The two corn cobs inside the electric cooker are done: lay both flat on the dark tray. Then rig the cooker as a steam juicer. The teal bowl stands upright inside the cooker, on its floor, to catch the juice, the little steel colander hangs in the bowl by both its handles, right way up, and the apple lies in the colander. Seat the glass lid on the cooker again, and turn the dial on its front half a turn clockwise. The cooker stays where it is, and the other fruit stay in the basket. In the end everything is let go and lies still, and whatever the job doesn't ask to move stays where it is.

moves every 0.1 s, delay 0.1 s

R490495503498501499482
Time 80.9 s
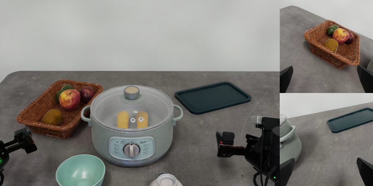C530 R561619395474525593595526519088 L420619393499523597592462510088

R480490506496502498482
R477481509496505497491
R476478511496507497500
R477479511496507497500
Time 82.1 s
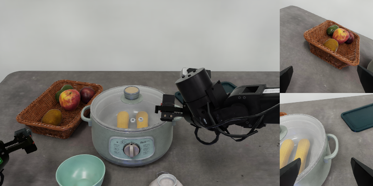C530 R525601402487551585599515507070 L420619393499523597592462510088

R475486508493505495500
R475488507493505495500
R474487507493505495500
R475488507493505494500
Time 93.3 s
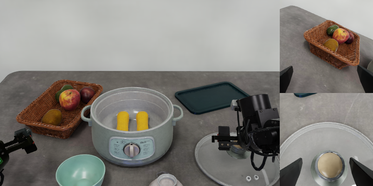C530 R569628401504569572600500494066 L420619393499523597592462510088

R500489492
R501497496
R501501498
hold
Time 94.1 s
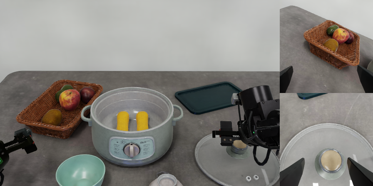C530 R566622399502570571600500497053 L420619393499523597592462510088

R462476503495490499500
R462480504495491499500
R466485504495493499500
R470488504496494499500
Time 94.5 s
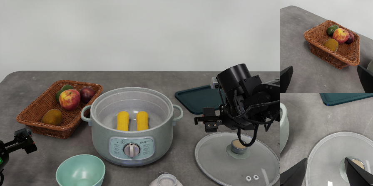C530 R551614401494574567599499511052 L420619393499523597592462510088

R469488505497493499500
R468488505496493499500
R469489506496493499500
R469489506496493499500
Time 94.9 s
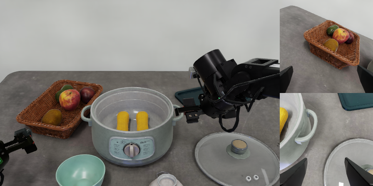C530 R538608403488577563598498521052 L420619393499523597592462510088

R467489505496492499500
R467489504496492500500
R466489505496492500500
R465489505496492499500
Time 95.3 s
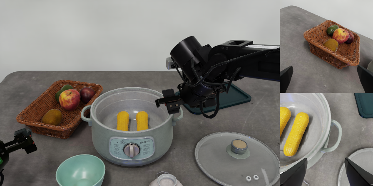C530 R525604406483580558595498531052 L420619393499523597592462510088

R467491504496492499500
R471492503496492499500
R475492503496493499500
R478494502497494499500
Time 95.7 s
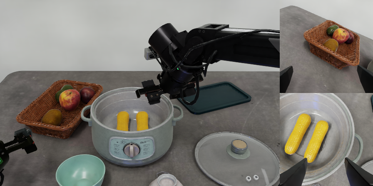C530 R513599408478582553592499539052 L420619393499523597592462510088

R482496501497495499500
R486497501498495499500
R492499500498497499500
R493500500498497499500
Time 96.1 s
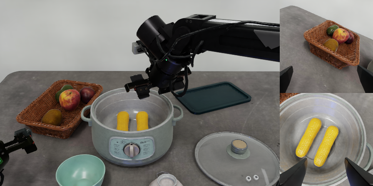C530 R507597409476583550590500543052 L420619393499523597592462510088

R493500500498497499500
R492499500499497499500
R492499500499497499500
R492499500498497499500
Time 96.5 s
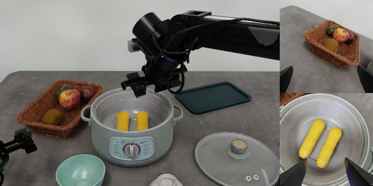C530 R505596409475584549589499546052 L420619393499523597592462510088

R492500500498497499500
R494501499
R497502499
R498502499
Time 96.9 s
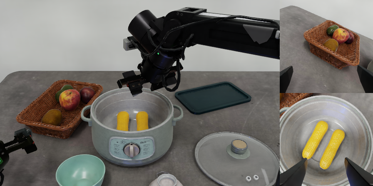C530 R503596409475584548588500547052 L420619393499523597592462510088

R498502499
R499502499
R499502499
R499502500
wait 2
